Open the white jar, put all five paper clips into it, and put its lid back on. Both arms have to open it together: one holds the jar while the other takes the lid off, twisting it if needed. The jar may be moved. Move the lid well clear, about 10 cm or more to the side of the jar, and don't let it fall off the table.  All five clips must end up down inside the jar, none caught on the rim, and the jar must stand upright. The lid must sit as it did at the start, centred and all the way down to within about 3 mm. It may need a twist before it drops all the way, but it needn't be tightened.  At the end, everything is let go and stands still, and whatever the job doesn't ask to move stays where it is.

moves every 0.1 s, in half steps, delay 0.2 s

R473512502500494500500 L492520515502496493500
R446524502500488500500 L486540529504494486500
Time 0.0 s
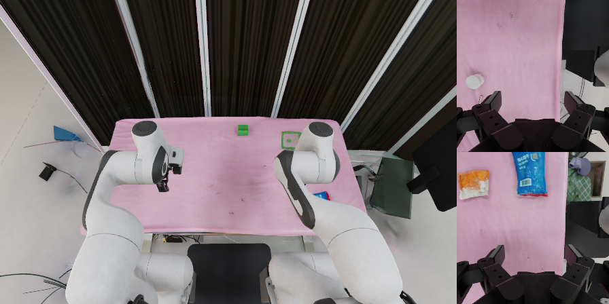C557 R568724361500600501498501400085e566640242 L442723359501600500499500400085e441640241

R426534506500486500500 L479556540505492482500
R457522504500492500500 L489534526503496489500
R462518505500492500500 L490526524505496488500
R451522504500488500500 L490532528506494486500
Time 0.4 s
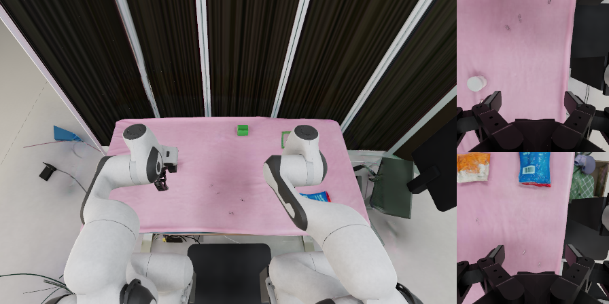C557 R556729361500600501507501400085e567639244 L438731365511599503504503400085e439638247

R428534505500486500500 L481552539507492481500
R456524505500492500500 L491536526503496489500
R462518505501492502500 L493528525503496489500
R451520504501488502500 L490530530504494486500
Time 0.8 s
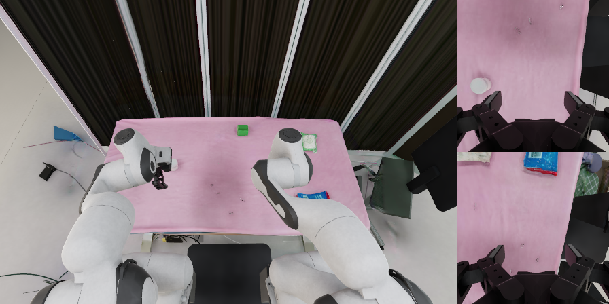C557 R546734362501600501515501401085e568638248 L435739370520598507509506401085e437635255

R428532503500486500500 L479552540505492482500
R455524503500492500500 L490536528503496491500
R462518505500492500500 L494526527505496490500
R452520506498488501500 L490530530506494486500
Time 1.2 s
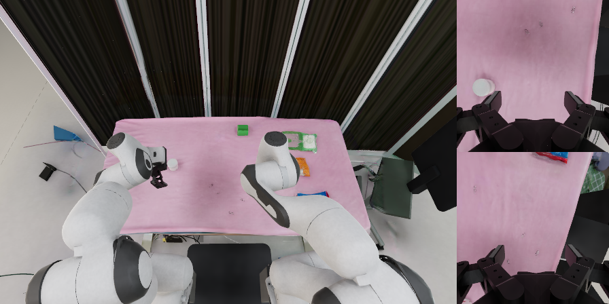C557 R535739362500600501524501403085e567636254 L433747376529595511514507401085e435634265

R428532505498486501500 L478552538507494481500
R453522504500492500500 L488536529503496489500
R462518505500492500500 L494526529503496489500
R451522502500488500500 L488530531506494486500
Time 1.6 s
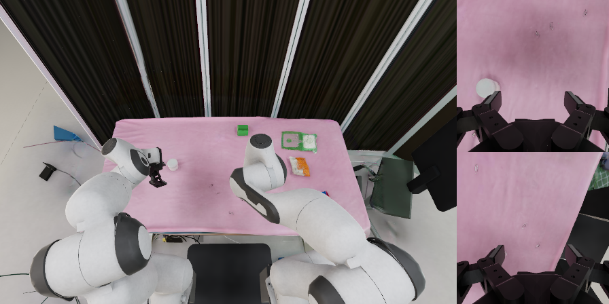C557 R525744363500600501532500405085e566634261 L430754382538591516520509402085e433633276

R428534505500486500500 L478552538505492482500
R456522505500492500500 L488536529503496491500
R462516505500492500500 L494526529505496490500
R451520504500488500500 L488530531506492484500
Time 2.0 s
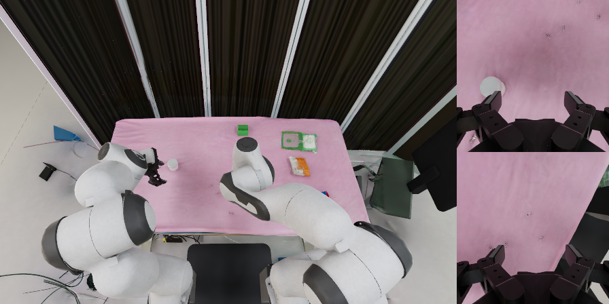C557 R514749363500600501540500408085e563633268 L427762388545587520525509404085e434634290

R428534503500486500500 L477552536505492482500
R456522505500492500500 L488536529503498491500
R464516507500492500500 L494524527505496490500
R452520506500488500500 L489526526506492484500
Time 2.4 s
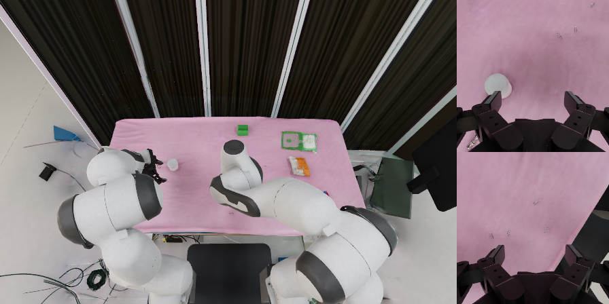C557 R504754364500600501547500412085e559633276 L424770393552582525530510405085e435638303

R430534504500484500500 L480544531507492481500
R431536506500484500500 L483546534507494481500
R440528508500484500500 L490536535508492479500
R451520504500488500500 L489528526506492484500
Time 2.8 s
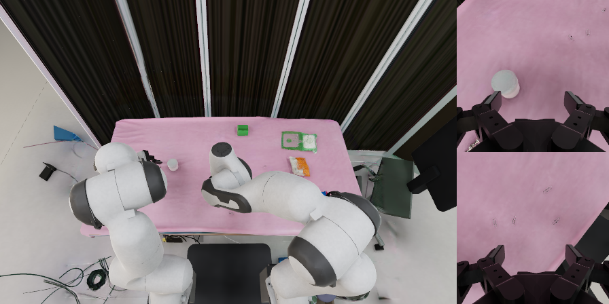C557 R492759365500600501556501417085e555634285 L422776399560573531537509408085e434643315

R451522504499486498500 L487530525507492481500
R456522505499482498500 L493526525508492479500
R461518503500486500500 L491522517506494484500
R472514504500488500500 L490522516504494486500
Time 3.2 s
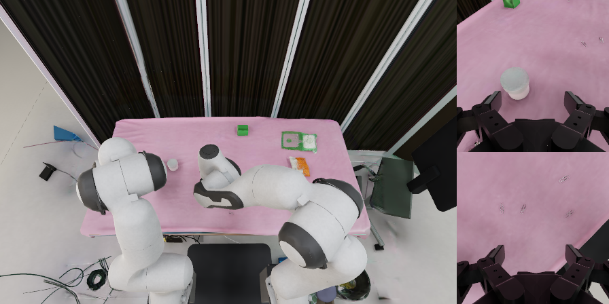C557 R482763365500600500566500425085e552636293 L420782404568562539544508411085e431650325

R478510503500486500500 L499510519507492483500
R473512502500486500500 L496518514505492482500
R478512503500486500500 L492520509506492484500
R484510503500486500500 L496508516506494486500
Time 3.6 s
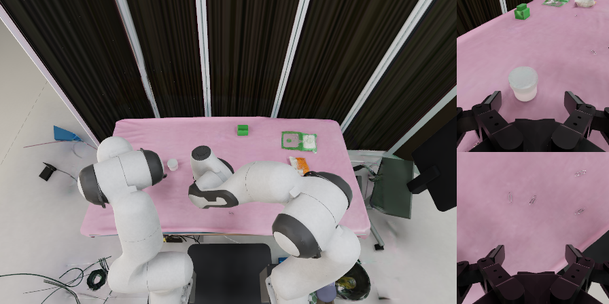C557 R476766365500600500573500431085e549637298 L418786406572553545550505414085e427655331

R484508501500488500500 L497510511506494486500
R488508502500492500500 L498510507503496489500
R488508502500490500500 L496510507504494486500
R488508502500484500500 L497508511506492484500
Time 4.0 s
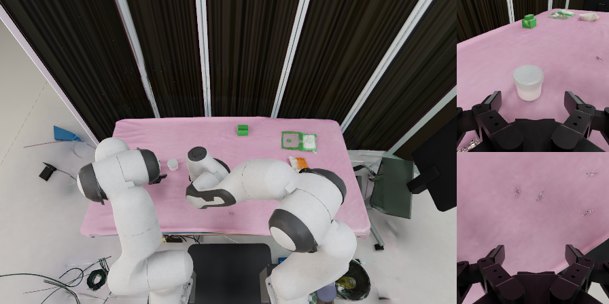C557 R474767366500600500578500438085e547639301 L417787408575544550554503416085e422661334

R486510502500484500500 L497510509507492481500
R492506500500492500500 L497508505503496491500
R496504501 L499502504
L503498503
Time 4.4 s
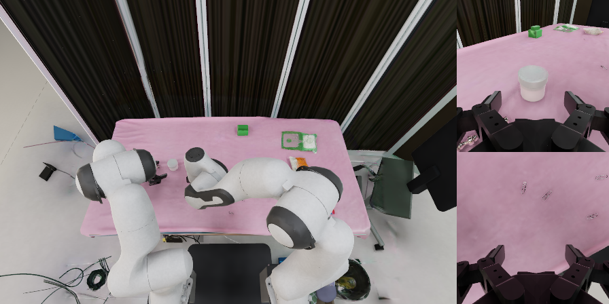C557 R472769366500600500584500445085e546639303 L416789409577534555558499419085e419664337

hold
hold
hold
hold
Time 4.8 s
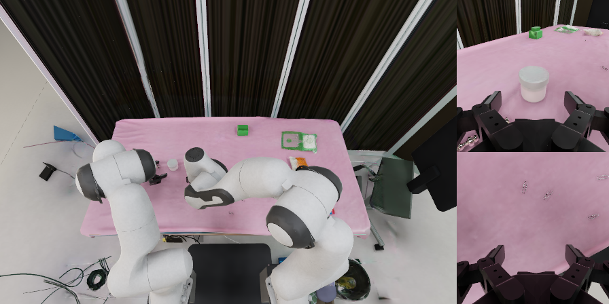C557 R472769366500600500584500445085e546639303 L417789409576534555558500419085e419665337

hold
L517508509500500500481
L530514518500500500481
L536518523500500500484
L517512514501500502494
L507508508
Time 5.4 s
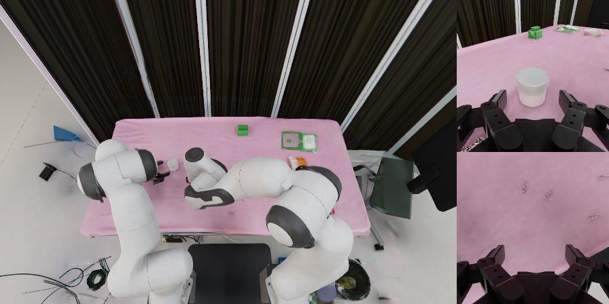C557 R472769366500600500584500445085e546640303 L422791412577534554558499419066e420665338

L509506508
L517508509
L516510510
L511510509
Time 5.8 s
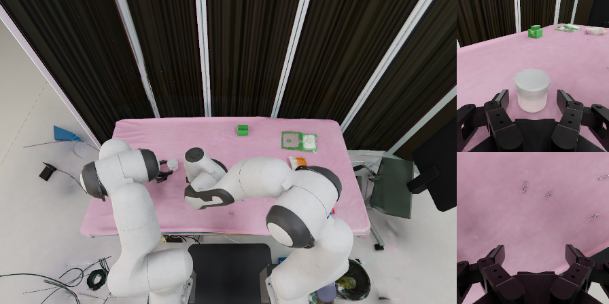C557 R472769366500600500584500445085e546640303 L425792413576535555558500419066e421666339

L509508508
L511508509
L511508507
L504506505
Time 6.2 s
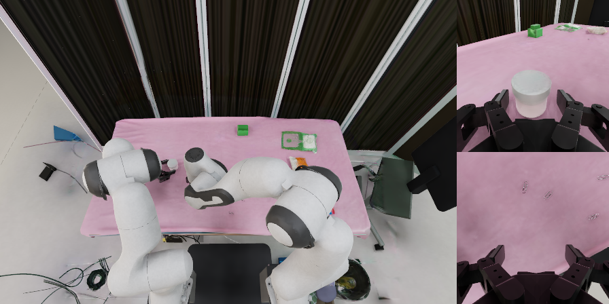C557 R472769366500600500584500445085e546640303 L427793415576535555558500419066e422667339

L499504502
hold
hold
hold
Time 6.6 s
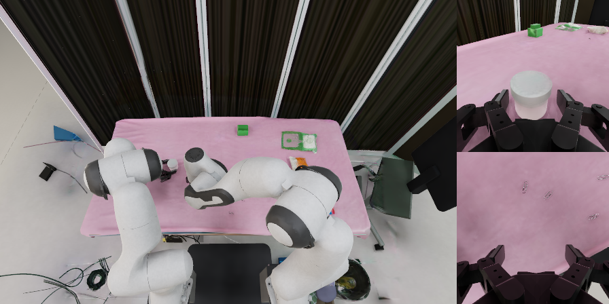C557 R472769366500600500584500445085e546640303 L427793415576535555558500419066e422667340

hold
hold
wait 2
L500500500500500500460
L500500500500500500460
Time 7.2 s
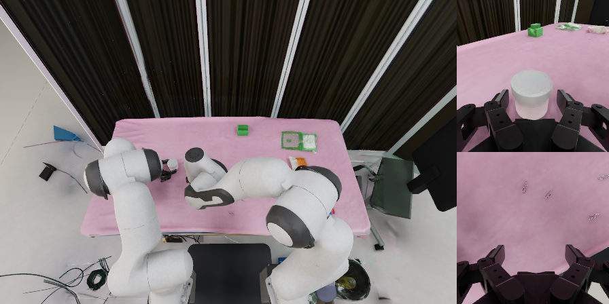C557 R472769366500600500584500445085e546640303 L427793415576535555558500419066e422667340

L500502500500500500460
L500502500500500500460
L500502500500500500460
L500502500500500500460
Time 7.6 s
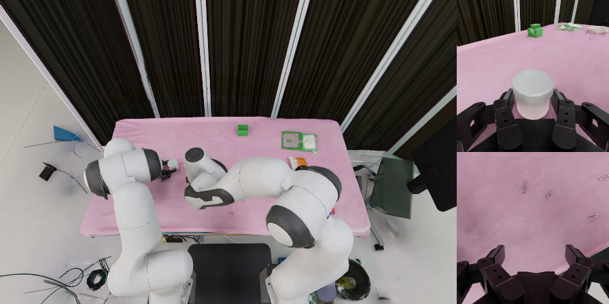C557 R472769366500600500584500445085e546640303 L427793415576534555558500419050e422667340

L525474472500508500460
L548446446500514500490
L559446434500516500490
L549470441500512500490
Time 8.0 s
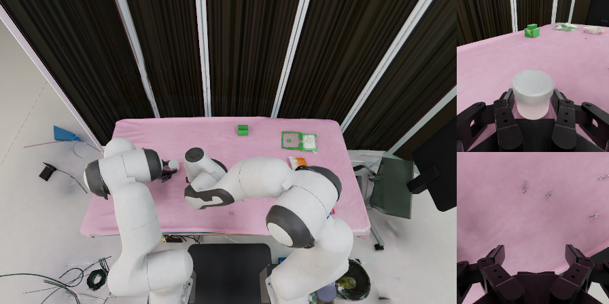C557 R472769366500600500584500445085e546640303 L432789411579534550553500415050e423665338

L546496446500512500490
L530494468500506500490
L532488467500506500490
L537492457500510500490
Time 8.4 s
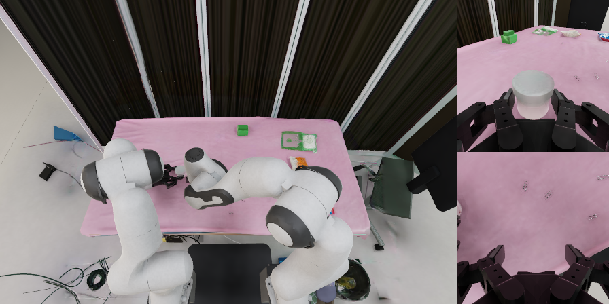C557 R472769366500600500584500445085e546640303 L442786400583534544547500412050e427657333

L553496440499512498490
L531494465500506500490
L529492466500508500490
L539496457500510500490
